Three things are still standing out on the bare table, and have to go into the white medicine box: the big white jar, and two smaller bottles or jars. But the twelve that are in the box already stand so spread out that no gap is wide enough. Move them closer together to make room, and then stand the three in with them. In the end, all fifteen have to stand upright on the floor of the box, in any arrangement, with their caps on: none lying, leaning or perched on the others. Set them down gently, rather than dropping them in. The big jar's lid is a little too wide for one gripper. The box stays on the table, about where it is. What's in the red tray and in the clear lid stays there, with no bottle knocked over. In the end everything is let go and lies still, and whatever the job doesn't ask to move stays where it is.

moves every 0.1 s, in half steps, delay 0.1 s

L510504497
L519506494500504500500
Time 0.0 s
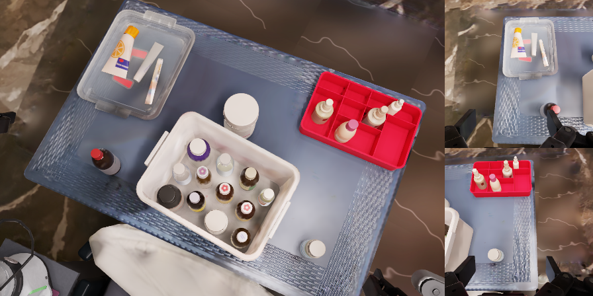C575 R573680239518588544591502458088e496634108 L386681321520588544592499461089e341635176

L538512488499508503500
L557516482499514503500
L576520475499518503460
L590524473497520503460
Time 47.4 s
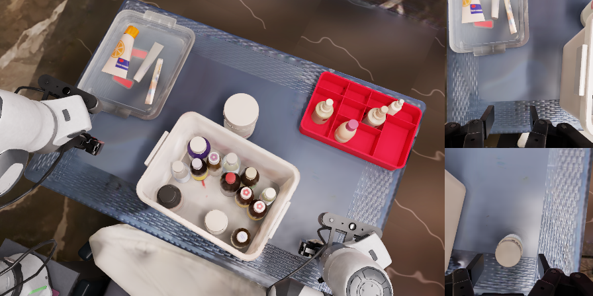C575 R556743253507598519595499469071e520607155 L420712313510598518590499456049e346612209

R492500507 L441468513504504501500
R493500504 L447474511504504501500
R497500503 L451480512
L455484510504504501500
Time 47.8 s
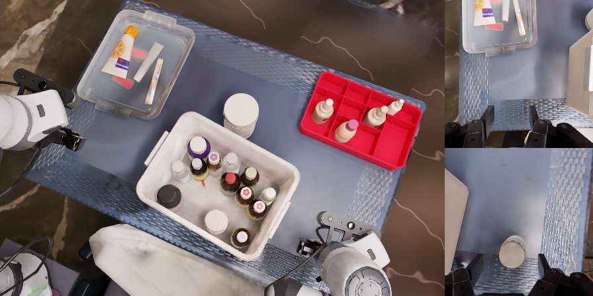C575 R555742254506598520595500469071e520607155 L413707315511597520590499456049e343616203

L463488510
L469494508
L471498507
L471500507
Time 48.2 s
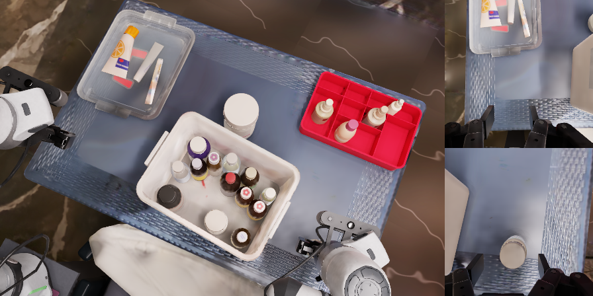C575 R555742254506598520595500469071e520607155 L408706315512597521590499457049e341618200

L471502509501504502500
L470502510
L473502509
L480500509
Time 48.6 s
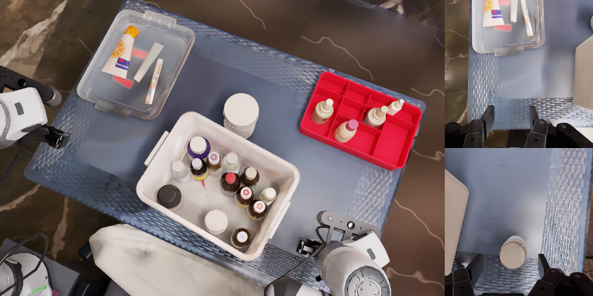C575 R555742254506598520595500468071e520607155 L406706316512597521590498457049e340618199

L485500507
L489500506
L490500507
L490500507
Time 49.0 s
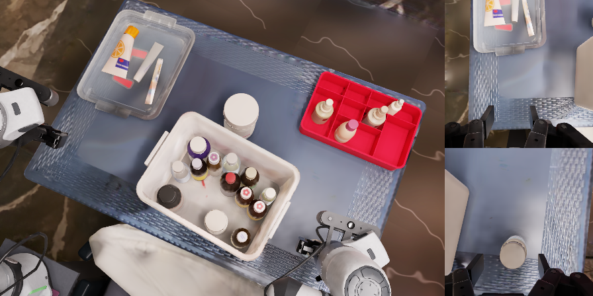C575 R555742254506598520595500468071e520607155 L405706316512597522590498457049e340619198

L492498507
L496498506
L497498503
L501498502
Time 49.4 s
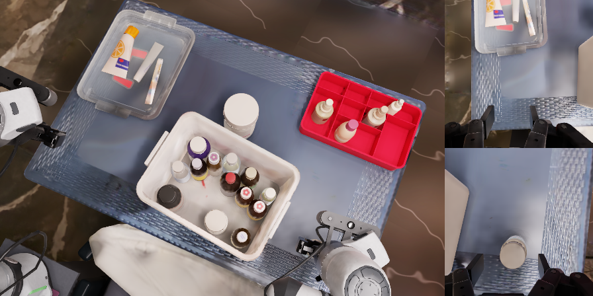C575 R555742254506598520595500468071e520607155 L403706316512597522589499455049e340619198

hold
hold
R501522502
R499546504
R499560504
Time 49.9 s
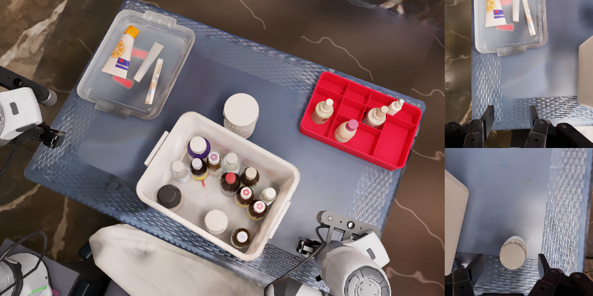C575 R555743255506598520595500468071e521607156 L403706316512597522589499455049e340619198

R497568499
R497560497
R496550495
R496536495
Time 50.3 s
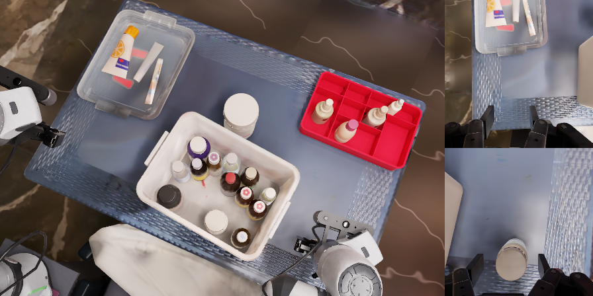C575 R555751255506598520595500469071e524607165 L403706317512597522589499455049e340619198

R498526494
R498516494
R498510492
R498504494
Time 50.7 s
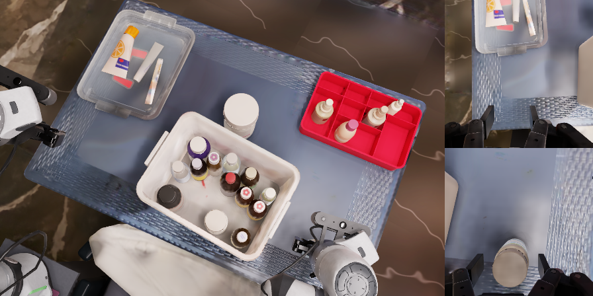C575 R555755255506598519595500469071e526607170 L403706317511597522589500455049e340618198

R498502494
R498500494502502499460
R498500494502502499460
R498500492502500499460
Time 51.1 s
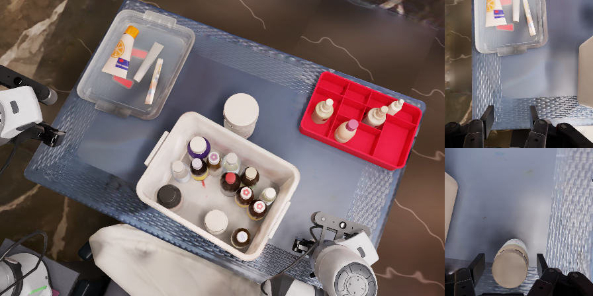C575 R555755255506598519595500468064e526607171 L403706317511597521589500455049e341618198

R498500492500500500460
R498498494500500500460
R499498496500500500460
R499498496500500500460
